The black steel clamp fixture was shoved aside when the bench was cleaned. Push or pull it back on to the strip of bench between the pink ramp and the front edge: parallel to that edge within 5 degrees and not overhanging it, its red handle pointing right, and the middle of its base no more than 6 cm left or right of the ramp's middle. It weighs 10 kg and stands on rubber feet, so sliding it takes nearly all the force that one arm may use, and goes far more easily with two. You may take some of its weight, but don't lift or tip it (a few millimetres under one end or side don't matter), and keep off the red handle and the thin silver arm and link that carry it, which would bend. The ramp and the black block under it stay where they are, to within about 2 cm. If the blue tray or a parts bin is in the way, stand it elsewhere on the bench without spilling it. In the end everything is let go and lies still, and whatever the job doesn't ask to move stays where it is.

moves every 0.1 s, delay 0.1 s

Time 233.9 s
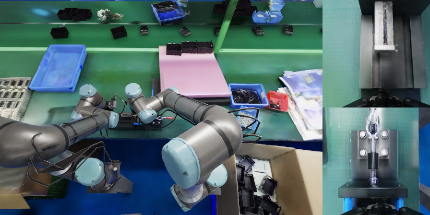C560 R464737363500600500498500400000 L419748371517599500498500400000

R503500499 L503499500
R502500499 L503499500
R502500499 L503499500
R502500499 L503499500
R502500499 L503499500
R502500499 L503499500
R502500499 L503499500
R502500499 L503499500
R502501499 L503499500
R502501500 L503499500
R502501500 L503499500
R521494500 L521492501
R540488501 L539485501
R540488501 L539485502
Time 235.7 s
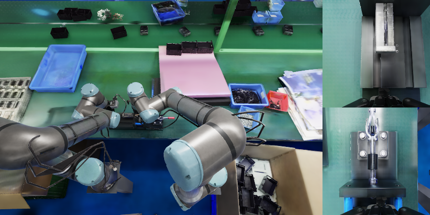C560 R466736363499600499498499400000 L421747371516599500498500400000

R496500500 L489504500
R496500500 L491503499
R497500500 L493502499
R498500500 L496502499
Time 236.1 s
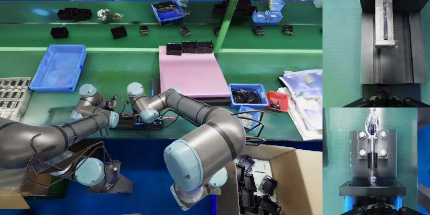C560 R466736363499600499498499400000 L419747371517599500498500400000

L498501500
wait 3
R503504500 L504502501500500502500
R505508500500499499500 L510504501500499504500
R506506500 L511502501500499504500
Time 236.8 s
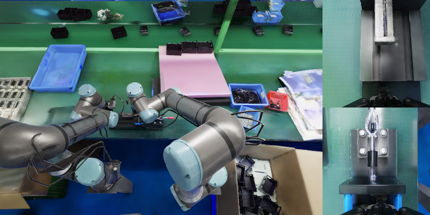C560 R465736363499600500498500400000 L418748371517599500498500400000

R508504499 L511500501500499503500
R507502500 L508499500
R505500500 L505498500
R504500500 L503498500
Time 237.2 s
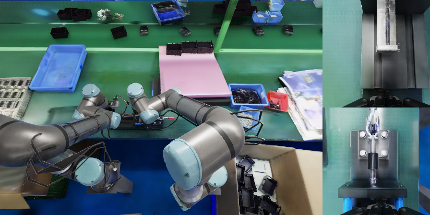C560 R466737363499600500499500400000 L421748371514599500499500400000

R503500499 L502499500
R503500499 L502499500
R503500499 L502499500
R503500499 L502499500
R503500499 L502499500
R503500499 L502499500
R503501500 L502499500
R503501500 L502499500
R503501500 L502499500
R503501500 L502499500
R522494500 L520492501
R541488501 L538486503
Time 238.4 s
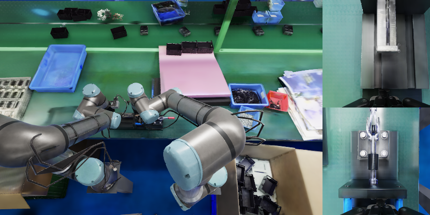C560 R466736363499600500499500400000 L421748371514599500499500400000

R541488501 L538486503
R500500500500500500500 L500500500500500500500
R500500500 L500500500
R507498501 L499500500
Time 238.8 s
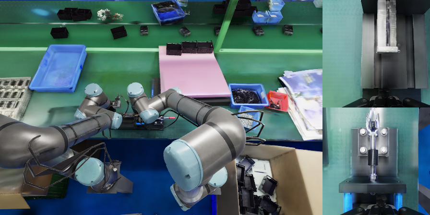C560 R466736363499600500499500400000 L422748371512599499500499400000

R508498501 L498500500
R505499500 L497500500
R503499500 L497501501
hold
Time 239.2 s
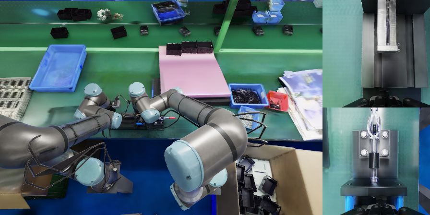C560 R468735363499600500499500400000 L422748371513599499499499400000

hold
hold
hold
hold
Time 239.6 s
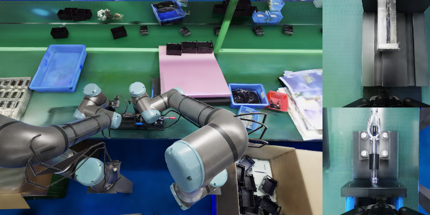C560 R468735363498600500499500400000 L421748371513599500499500400000

hold
R498503498500500498500 L502501500
R496505497 L503503501500501499500
R498507498 L503503501
R499508499 L503502501
R501505500 L504500501
R503502500 L505497500
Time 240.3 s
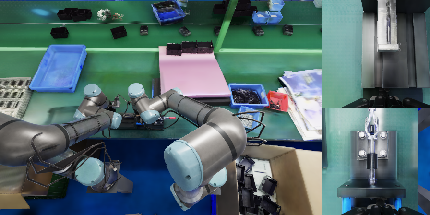C560 R468737362500600500499500400000 L422748371514599499499500400000

R504500500 L504497500
R503499500 L504497500
R502499501 L503497501
R502499501 L503498501
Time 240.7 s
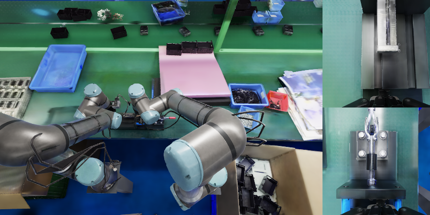C560 R468737362500600500500500400000 L422748371514599499499499400000

R502500501 L503498501
R502500501 L503498501
R502500501 L503498501
R502500501 L503498501
R502500501 L503498501
R502500501 L503498501
R502500501 L503498501
R502500501 L503498501
R502500501 L503498501
R521495501 L521492503
R540490502 L540485504
R540491502 L539486504
R500500500 L500500500500500500500
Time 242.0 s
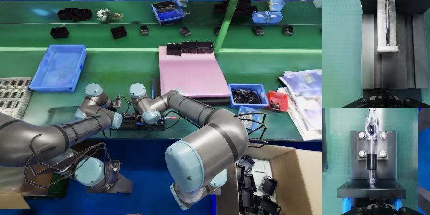C560 R469736362500600500500500400000 L424748371512599499499499400000

R500500500 L500500500500500500500
R495502500 L494502500
R493504500 L495502499
R492504500 L496502499
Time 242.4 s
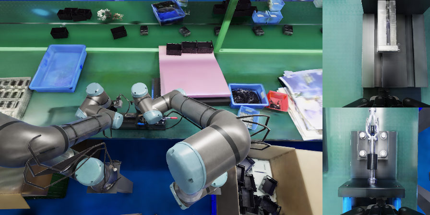C560 R471736362499600500500500400000 L424747371513599499499499400000

R488504500 L497501500
R490502501
R492501501
R495500502
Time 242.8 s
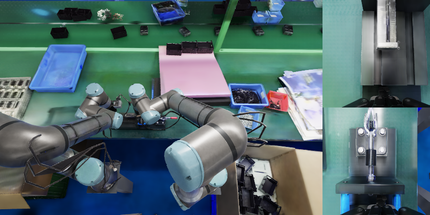C560 R469737362500600499499499400000 L423748371512599499499499400000

R496500502
R498500502
hold
hold
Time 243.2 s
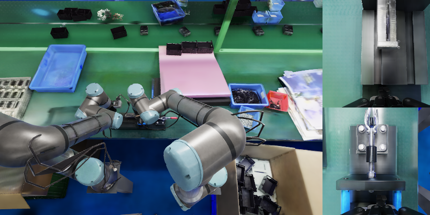C560 R468737362500600500499500400000 L423748371512599499499499400000

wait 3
R507501500 L503502501500500499500
R513502500 L506504501501500498500
R515500499 L508502501
R514498499 L509500500
R510498499 L507499499
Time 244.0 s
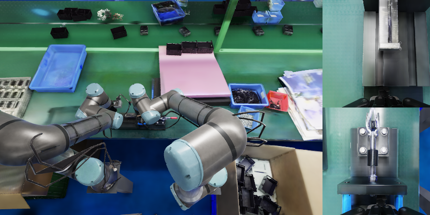C560 R469737363500600500499500400000 L424748372513599499499500400000

R506498499 L505499499
R504499499 L503499499
R503500499 L503499499
R503500499 L503499499
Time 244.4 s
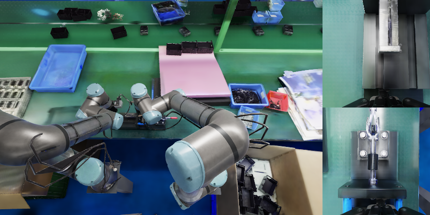C560 R471736363499600500500500400000 L425748372513599500499500400000

R503500499 L503499499
R503500499 L503499499
R503500499 L503499499
R503500499 L503499500
R503501499 L503499500
R503501499 L503499500
R503501499 L503499500
R503501499 L503499499
R522494500 L521493501
R541488500 L539486502
R541488500 L539486502
R500500500500500500500 L500500500
R500500500 L500500500
R505499500 L497501500
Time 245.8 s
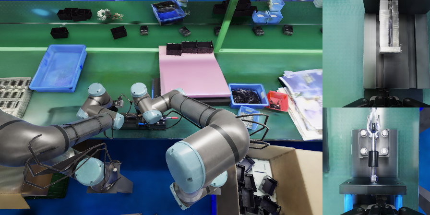C560 R470736363499600500500500400000 L426748372511599499500499400000

R506499499 L496501500
R504499499 L492503500
R502499499 L493503499
L494503498
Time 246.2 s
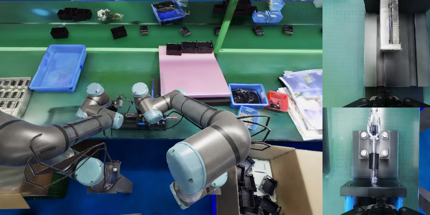C560 R471735363499600500500500400000 L425748372513599500499500400000

L496502499
L498501499
hold
hold
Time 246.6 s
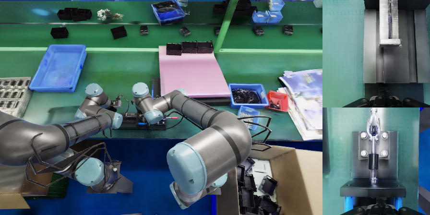C560 R472735363498600500500500400000 L424748372514599500499500400000

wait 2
R498503499499501498500 L505501499
R497505499499501497500 L509502499
R498507499 L509502499
R499509500 L507502500
R501505500 L506499500
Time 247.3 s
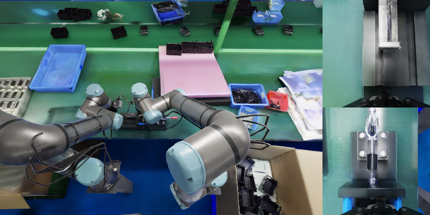C560 R472736362500600499499499400000 L425749371514599500499500400000

R503501501 L506497500
R503500501 L505497500
R503500500 L503497500
R503500500 L503498501
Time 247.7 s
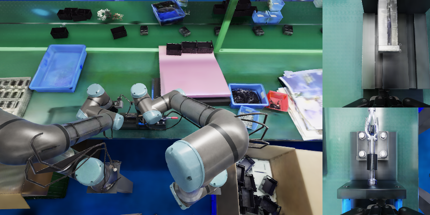C560 R472737362501600499499499400000 L426749371513599500499500400000

R502500500 L503498501
R502500500 L503498501
R502500501 L503498501
R502500501 L503498501
R502500501 L503498501
R502500501 L503498501
R503500501 L503498501
R503500501 L503498501
R502500500 L503498501
R502500500 L503498501
R521495501 L521492503
R541490502 L540485504
R540491502 L539485504
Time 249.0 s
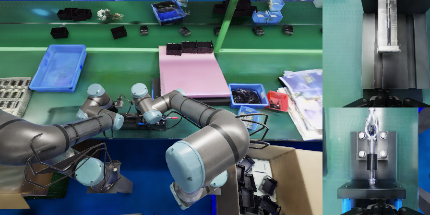C560 R472736362500600499499499400000 L426748371513599499499499400000

R536493501 L535487504
R500500500500500500500 L500500500
R500500500 L500500500
R496500500 L495501500
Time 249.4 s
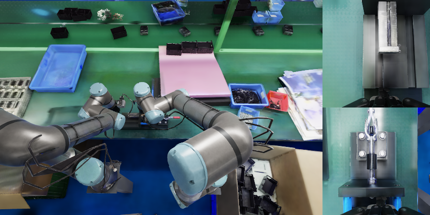C560 R475735363500600499499499400000 L429747371513599499499499400000

R497500501 L490502500
R497500500 L491503500
R497500500 L493502500
R497500500 L496501500
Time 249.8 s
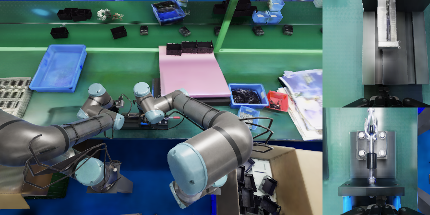C560 R474735363500600499499499400000 L427748371514599500499500400000

R498500501
R498500501
R498500501
hold
hold
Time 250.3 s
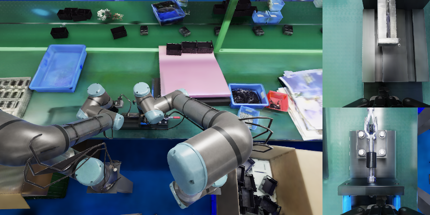C560 R474735363500600499499499400000 L427748371514599500499500400000

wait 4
R501502500 L505502502
R502504501 L509503504
R503506501 L509503504
R505509500 L507502504
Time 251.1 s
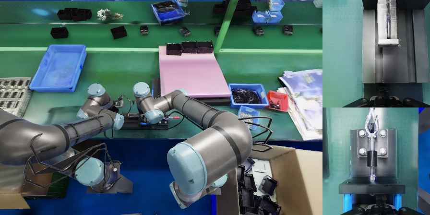C560 R474735363500600500499500400000 L427748371514599500499500400000

R507506499 L506500502
R507503499 L506498502
R506501499 L505497501
R505500499 L504498501
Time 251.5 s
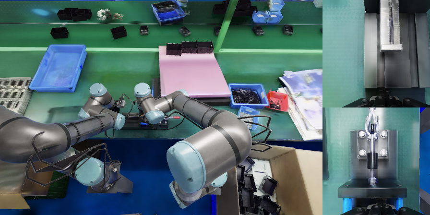C560 R475737363500600499499499400000 L429748372514599500499500400000

R503499499 L503498501
R503500499 L503498501
R503500499 L503498501
R503500499 L503498501
R503500500 L503498501
R503500500 L503499501
R503501500 L503499501
R503501500 L503499501
R503501500 L503499501
R503501500 L503499501
R503500500 L503499501
R522494500 L521492503
R541488500 L539485505
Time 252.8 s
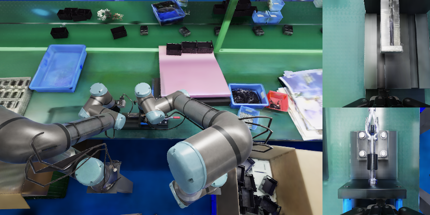C560 R475737363499600499500499400000 L429748372513599499499500400000

R541488500 L539485505
R500500500500500500500 L500500500500500500500
hold
R492504499 L496501500
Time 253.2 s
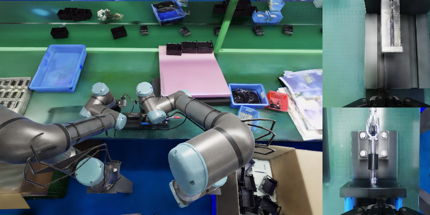C560 R476736363498600500500500400000 L430748372512599499500499400000

R492503499 L494501500
R494502500 L490503500
R497502500 L490504499
L493503499
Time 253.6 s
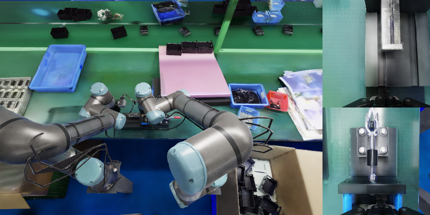C560 R474736363498600499500499400000 L429748372513599499499500400000

L496502499
L498501499
hold
hold
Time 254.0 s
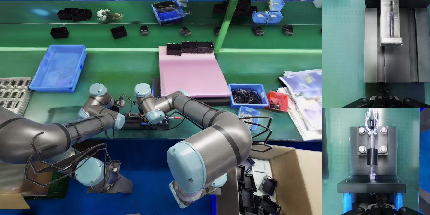C560 R474737363498600499500499400000 L428748372513599499499500400000

hold
R504501500 L505501502500500499500
R507503500500500498500 L509501504
R509501500 L511500504
R510500499 L512498504
R508499499 L509497503
R506499499 L506497502
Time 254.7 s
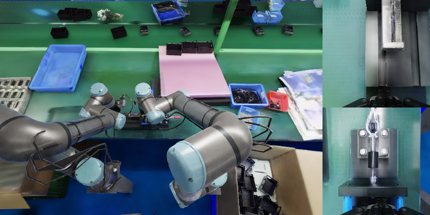C560 R476737363500600500500500400000 L430749373514599499499499400000

R504499499 L504498501
R503500499 L502499501
R502500499 L502499501
R502500499 L502499501
R502500499 L502499501
R502501499 L502499501
R502501499 L502499501
R502501499 L502499501
R502501499 L502499501
R502501499 L502499501
R502501499 L502499501
R521494500 L521492503
R540488500 L539485505
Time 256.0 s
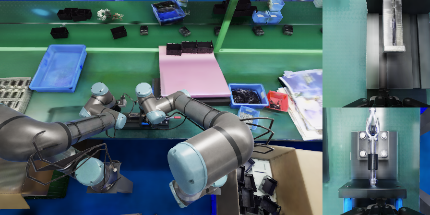C560 R476736363499600500500500400000 L430748373513599499500499400000

R540488500 L539485505
R500500500 L500500500500500500500
R500500500500500500500 L500500500
R499501500 L504499500
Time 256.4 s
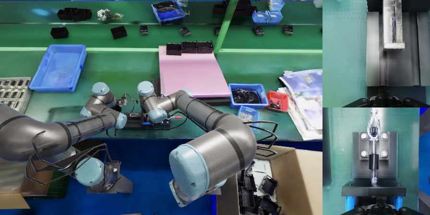C560 R478734364499600499500499400000 L431748373513599499500499400000

L505499500
L503499501
L502499501
hold
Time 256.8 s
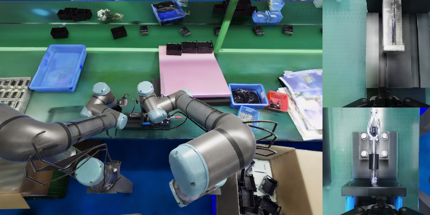C560 R478735364499600499500499400000 L432748373513599499500499400000

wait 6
R499503499 L500501501500501499500
R497505497500501499500 L500503502501501498500
R499508497 L500503502
R501511497 L500503501
R503508498 L501501500
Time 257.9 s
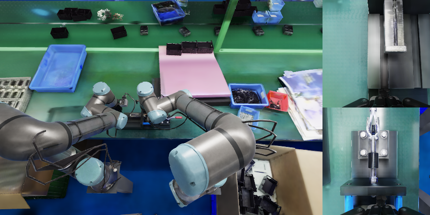C560 R478735363499600500499500400000 L432748374513599500499500400000

R505504499 L503498499
R504501499 L503498499
R504500500 L503498499
R503499500 L503498499
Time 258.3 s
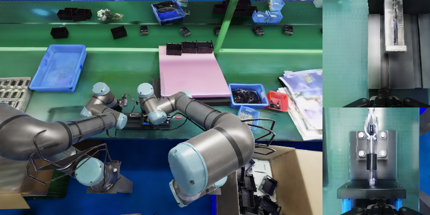C560 R478737363500600499499499400000 L432748374514599500499500400000

R503500500 L503499499
R503500500 L503499500
R503500500 L503499500
R503500500 L503499500
R503500500 L503499500
R503500500 L503499500
R503500500 L503499500
R503500500 L503499500
R503500500 L503499500
R503500500 L503499500
R522494500 L521492501
R541487501 L539484502
R540488501 L539484502
R500500500500500500500 L500500500
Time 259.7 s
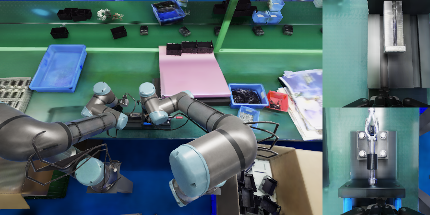C560 R479735363498600500499500400000 L433748374514599500499500400000

R500500500 L500500500
R505498501 L498501500
R506498501 L497501500
R504499500 L496501500
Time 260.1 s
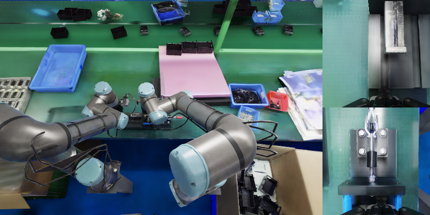C560 R479736363498600500499500400000 L433747374512599500499500400000

R502499500 L496501500
L497502499
L498501499
hold
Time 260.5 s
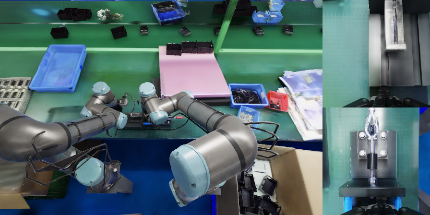C560 R479735363498600500499500400000 L433747374514599500499500400000

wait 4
R498502501500500499500 L502503500
R496504501500500498500 L503505500
R497506501 L503505500
R499508501 L503504500
R502505501 L504501500
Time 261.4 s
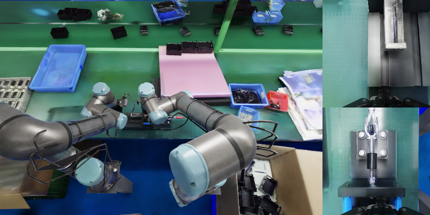C560 R479736363499600499499499400000 L433748374514599500499500400000

R504501501 L505498500
R504500500 L504497500
R504500500 L503497501
R502499500 L502497501
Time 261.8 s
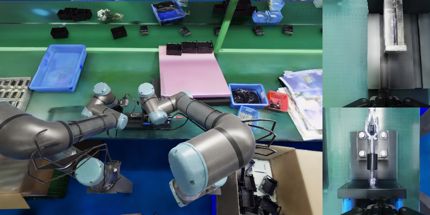C560 R479737363500600499499499400000 L433749373514599500499500400000

R502500500 L502498501
R502500500 L502498501
R502501500 L502498501
R502501500 L502498501
R502501500 L502498501
R502501500 L502498501
R502501500 L502498501
R502501500 L502499501
R502501500 L502499501
R502501500 L502499501
R521495500 L520492503
R540489500 L539485505
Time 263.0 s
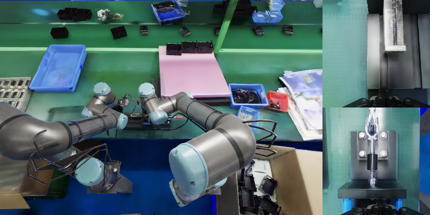C560 R479737363499600500500500400000 L433748373514599500499500400000

R540489500 L538485505
R535491500 L534486505
R500500500 L500500500500500500500
R500500500
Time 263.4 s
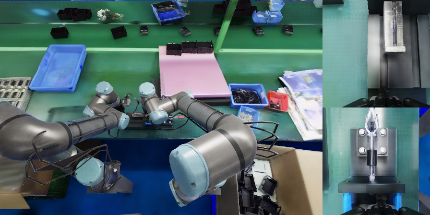C560 R481736363500600499500499400000 L436747374513599499499499400000

R493503499 L499500500
R488505499 L497500500
R488503500 L493502499
R490502501 L493502500
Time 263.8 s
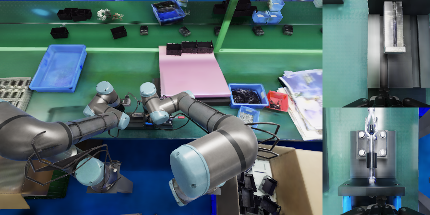C560 R481736363500600499499499400000 L436747374513599499499499400000

R493501501 L494502499
R496501501 L496501500
R497500501
R498500501
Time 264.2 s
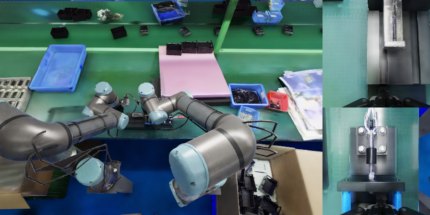C560 R480736363500600499499499400000 L435748373513599499500499400000

hold
hold
hold
hold
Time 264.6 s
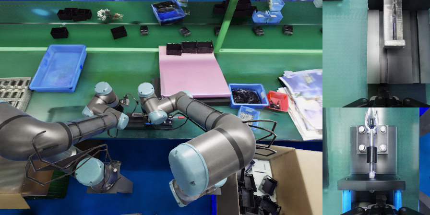C560 R479736363500600500499500400000 L434748373513599499499499400000

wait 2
R505503500 L503502502500500499500
R510505501500498500500 L506504504501499498500
R512504501 L507502504
R513501500 L508500503
R509499500 L506499501
R506499499 L505499500
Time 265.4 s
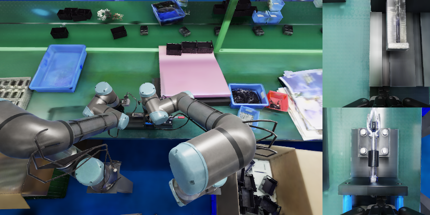C560 R481737363500600500501500400000 L436748374514599500500500400000

R504499499 L503499500
R503500499 L502499500
R502500499
R502500499
